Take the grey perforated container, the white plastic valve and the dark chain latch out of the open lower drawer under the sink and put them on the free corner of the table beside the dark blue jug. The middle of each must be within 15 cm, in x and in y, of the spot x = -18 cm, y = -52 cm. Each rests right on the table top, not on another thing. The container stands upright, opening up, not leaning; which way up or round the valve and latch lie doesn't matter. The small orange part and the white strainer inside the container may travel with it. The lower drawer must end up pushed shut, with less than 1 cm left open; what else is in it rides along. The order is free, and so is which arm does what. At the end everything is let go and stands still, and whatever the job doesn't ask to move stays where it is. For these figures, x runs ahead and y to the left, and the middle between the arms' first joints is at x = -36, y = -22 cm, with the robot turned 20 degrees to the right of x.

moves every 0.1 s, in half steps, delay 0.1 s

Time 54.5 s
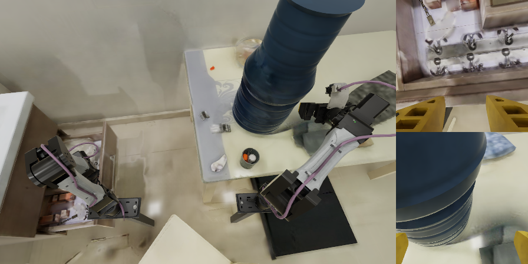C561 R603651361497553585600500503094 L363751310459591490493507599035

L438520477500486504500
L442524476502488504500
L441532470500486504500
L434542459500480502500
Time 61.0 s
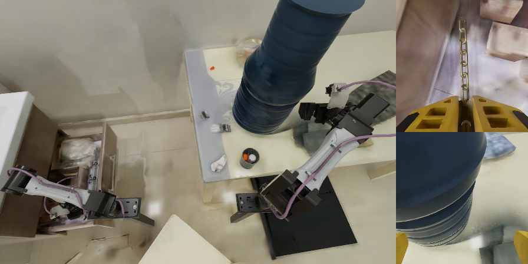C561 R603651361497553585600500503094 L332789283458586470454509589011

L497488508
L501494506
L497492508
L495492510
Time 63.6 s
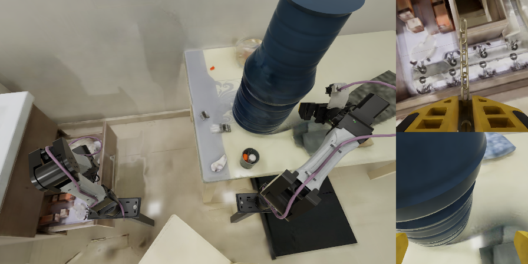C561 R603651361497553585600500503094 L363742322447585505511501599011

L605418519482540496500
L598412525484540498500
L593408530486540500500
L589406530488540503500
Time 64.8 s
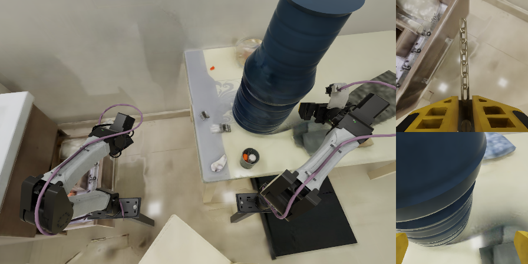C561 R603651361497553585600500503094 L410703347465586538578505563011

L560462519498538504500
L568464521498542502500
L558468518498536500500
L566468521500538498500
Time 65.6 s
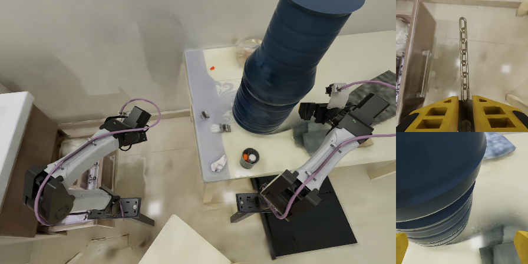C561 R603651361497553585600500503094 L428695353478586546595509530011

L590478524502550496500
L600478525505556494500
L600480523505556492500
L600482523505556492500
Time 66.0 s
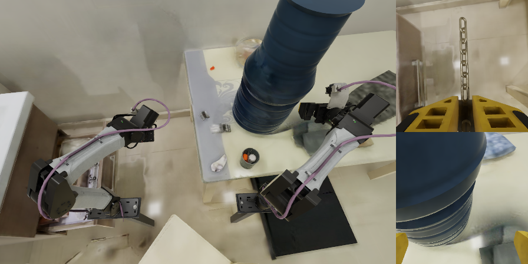C561 R603651361497553585600500503094 L439695355488587548599510508011

L602486521505556492500
L603490519505558492500
L603492517505558490500
L603492515505558490500
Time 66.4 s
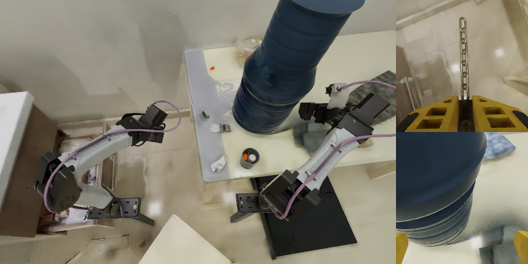C561 R603651361497553585600500503094 L451697356500588548598510482011

L605494513507556489500
L607496512507558489500
L606500509507556489500
L606500509507556487500
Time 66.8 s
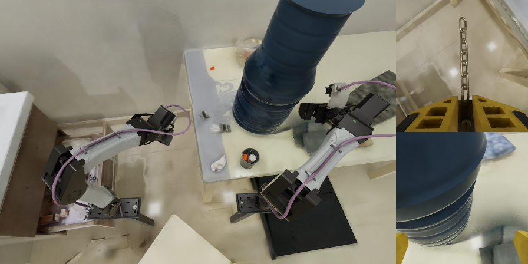C561 R603651361497553585600500503094 L463701357512588545590509458011

L606500507507556487500
L608500506507556487500
L608502504508556485500
L606504501508556485500
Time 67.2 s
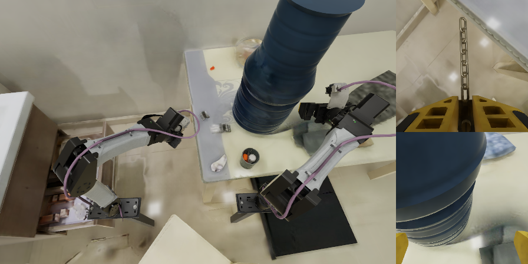C561 R603651361497553585600500503094 L474706357523589540577509437012

L605508499506556485500
L605508497506556485500
L607508497506556485500
L605510493506556485500
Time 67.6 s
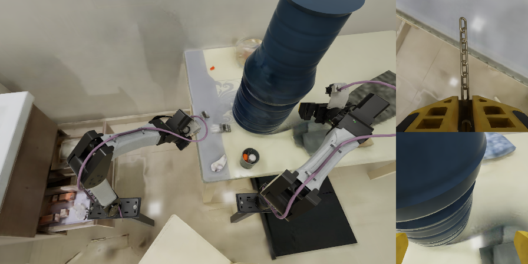C561 R603651361497553585600500503094 L485712356532589532560507421012

L602518491506552485500
L594524490506548485500
L579518490506538485500
L567514493506530485500
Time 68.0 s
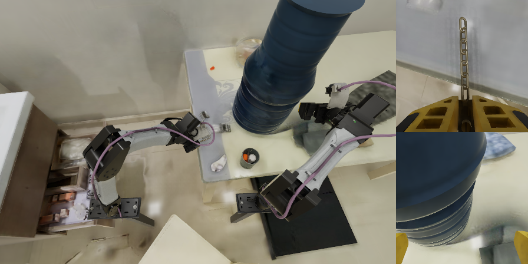C561 R603651361497553585600500503094 L495720354538589523542506409012

L559506496506522483500
L555502498504518482500
L549502497504514484500
L543500497503512486500
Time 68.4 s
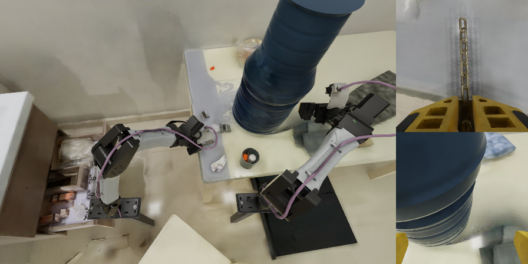C561 R603651361497553585600500503094 L499725354541589521535506407012

L539498494503510486500
L535498494501510488500
L531500493501508488500
L529506491499508490500
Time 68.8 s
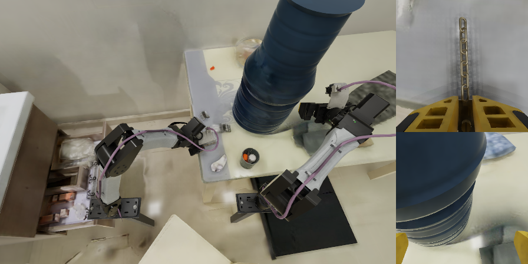C561 R603651361497553585600500503094 L501727354543588522534507406012

L527510489499508490500
L524508486499508492500
L520506486497508494500
L516506484497508494500
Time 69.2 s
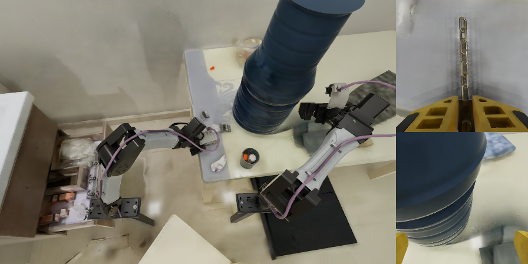C561 R603651361497553585600500503094 L503728355544587523533507406012

L514506483496508496500
L514506483496508496500
L514506483496508496500
L514504483496508496500
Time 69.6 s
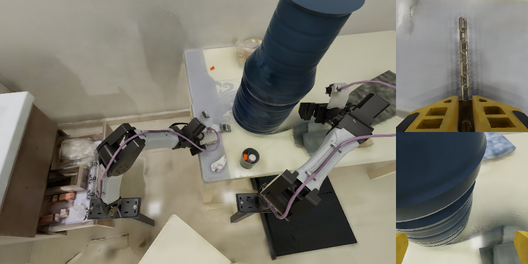C561 R603651361497553585600500503094 L503728355545587523533507406012

L514504483496508496500
L514506483496508496500
L514504483496508496500
L514504483496508496500
L514504483496508496500
L514504483496508496500
L514504483496508496522
L512504485496506496522
L509504489496504496514
L504500496
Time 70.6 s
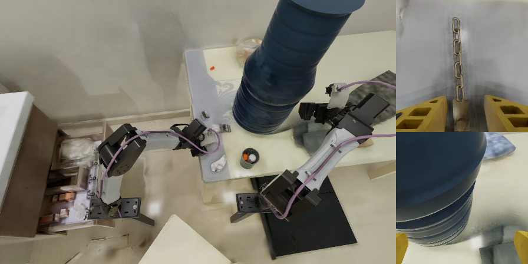C561 R603651361497553585600500503094 L504729353546586521531506405032

hold
hold
L496482500
L490468497
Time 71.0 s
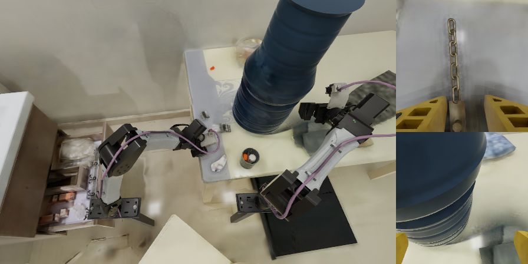C561 R603651361497553585600500503094 L505729353547586520531505405032

L471436491502496500500
L453404487504490500500
L439414491510476501494
L431444503516460502494
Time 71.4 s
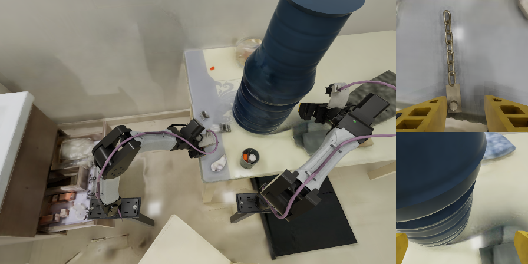C561 R603651361497553585600500503094 L501723350546587520531505405031

L419496507515448508492
L416524511515442510495
L421522520519440508493
L427506526524438505495
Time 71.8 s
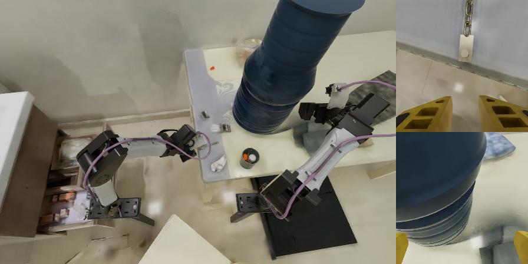C561 R603651361497553585600500503094 L488726347535589530548511413022

L428498531526438503493
L426498530528438503495
L445490528524452501500
L443494524522454502500
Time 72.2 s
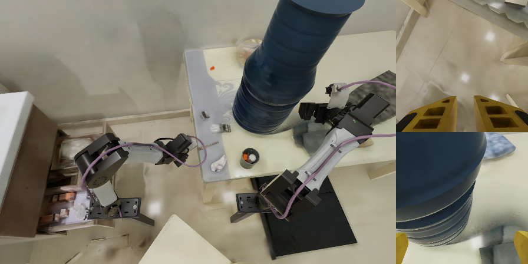C561 R603651361497553585600500503094 L476733347519589542567520428014

L437496523522452502500
L442498520520458504500
L432504517517456506495
L428510516517454508495
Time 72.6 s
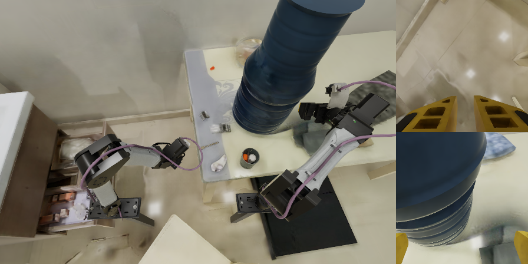C561 R603651361497553585600500503094 L467736347508587549577526442013

L428514514515456508500
L418522511513456511500
L410524512513454513500
L408524512513454513500
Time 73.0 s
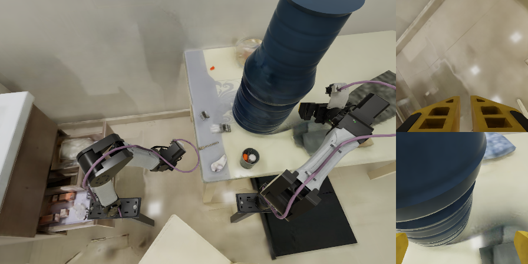C561 R603651361497553585600500503094 L459740346496585552584531456009

L406526510513456513500
L405526508513456513500
L403526506513456513500
L401526505512456515500
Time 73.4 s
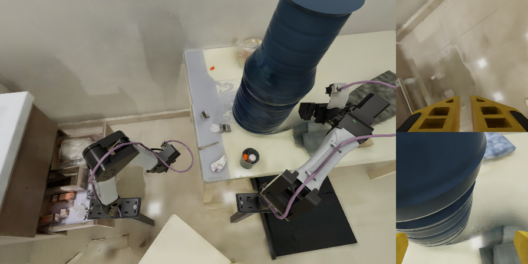C561 R603651361497553585600500503094 L446747345481584550589537472009

L401526503510458515500
L401526503510460515500
L423516506511468513500
L425516506511470513495
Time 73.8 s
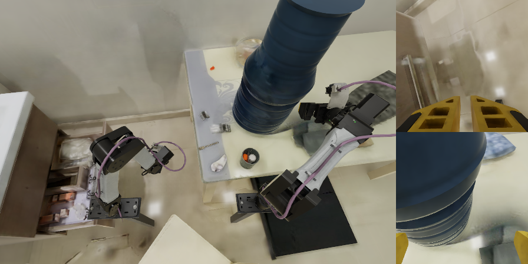C561 R603651361497553585600500503094 L432753344467583545590542488009

L421516506511470513495
L405524500508466515500
L420516497506472515500
L424516500508474515500
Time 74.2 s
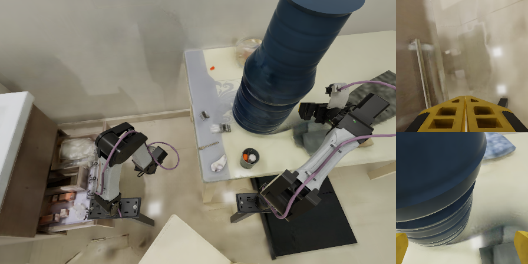C561 R603651361497553585600500503094 L422759343458582539589546500000

L421518502508474515500
L408524498506470517500
L420516497504476517500
L424514498504480517500
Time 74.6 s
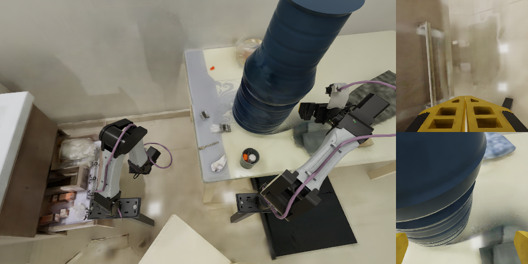C561 R603651361497553585600500503094 L411764341451581533587548511000

L422516500504480517500
L408524494502476518500
L422516494502480516500
L424514494504482517500
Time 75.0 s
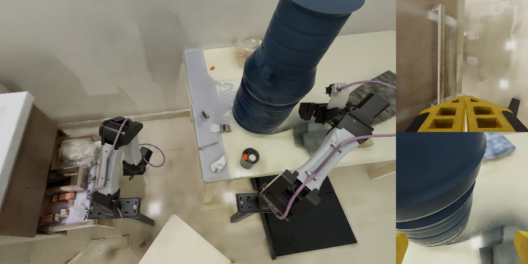C561 R603651361497553585600500503094 L400770339445579525583551521000

L424514496506482517500
L413520489504478519500
L432510493504484517500
L440506496506486517500
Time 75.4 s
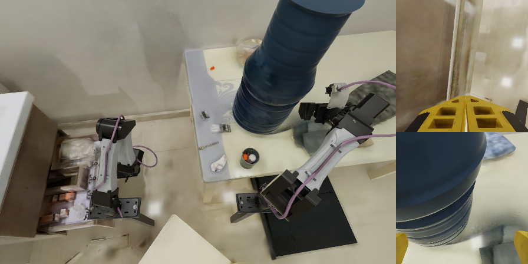C561 R603651361497553585600500503094 L390775336440578519579554529000

L446502498508488515500
L443506490506486517500
L445504486504486517500
L456498493504490515500
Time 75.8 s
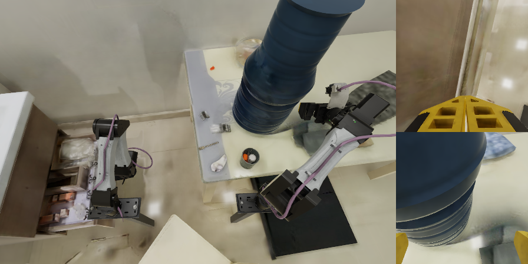C561 R603651361497553585600500503094 L384778334438576517576555534000

L462494496504492515500
L464492496505492513500
L467494490503492512500
L467494486503492512500
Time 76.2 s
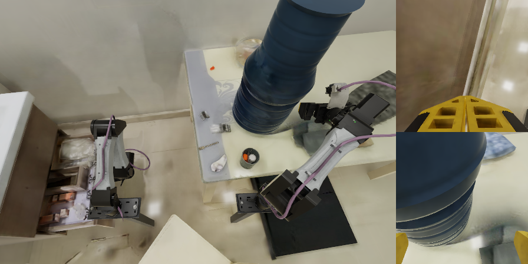C561 R603651361497553585600500503094 L380779334436575517575555537000

L469496485501492512500
L470496483501492512500
L474492483499492512500
L477490487499492512500
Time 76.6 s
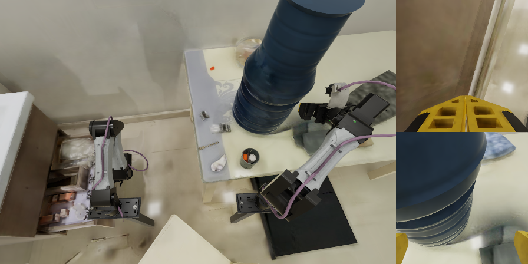C561 R603651361497553585600500503094 L378781333435574517574555540000

L481488488499494512500
L481488488499494512500
L481490488497494512500
L484490484497494510500
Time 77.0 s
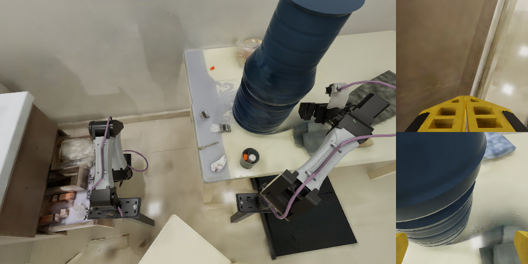C561 R603651361497553585600500503094 L377780333435574518573555540000

L484490484497494510500
L484490484497492510500
L484490484495492510500
L484490482495492510500
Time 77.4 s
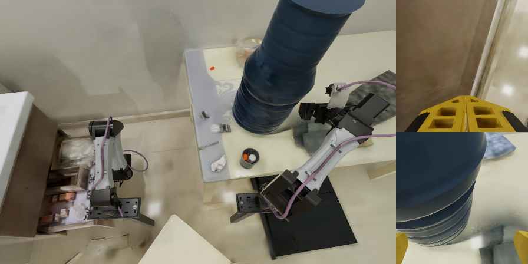C561 R603651361497553585600500503094 L377780334435573519573555540000

L484490482495492510500
L484490484495492510500
L484490484495492510500
L484490484497492510500
L472490483497492510500
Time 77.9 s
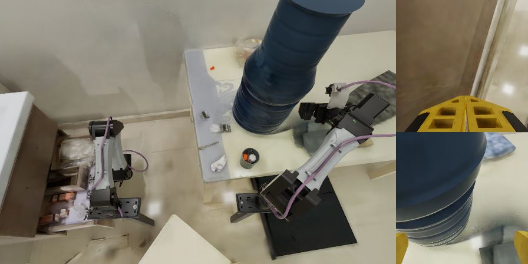C561 R603651361497553585600500503094 L377780333435574518573555540000

L462490482497492510500
L450490481497494510500
L448492480495496508500
L451492487497498508500
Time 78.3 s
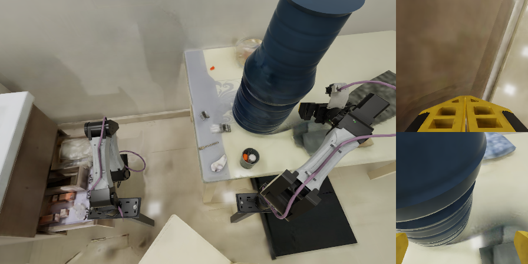C561 R603651361497553585600500503094 L373780332433573516571556542000

L454492493
L452492495
L445490492499498506500
L431490491499496508500
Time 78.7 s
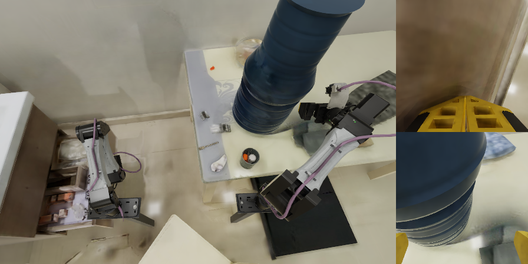C561 R603651361497553585600500503094 L367781331434573516572556540000

L423488488499496508500
L415490487499496510500
L409490486499496510500
L407490486499496510500
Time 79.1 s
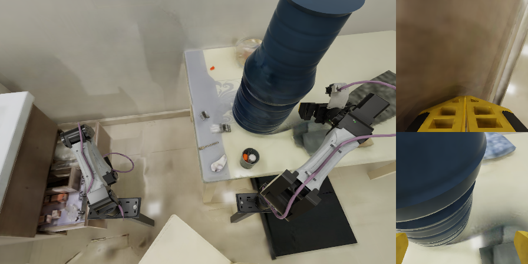C561 R603651361497553585600500503094 L358781329435574517573555541000

L407490488499498510500
L409488490499498510500
L406486492499500510500
L404484494499498510500
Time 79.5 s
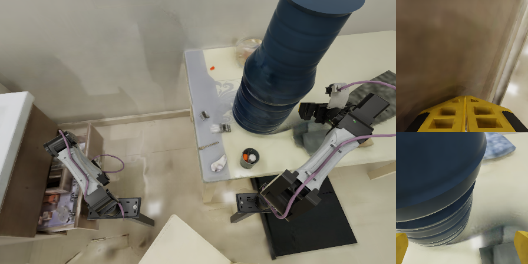C561 R603651361497553585600500503094 L347782327435574516573555541000

L402482494499498508500
L398478497501498510500
L394474499503496510500
L390472498503496512500
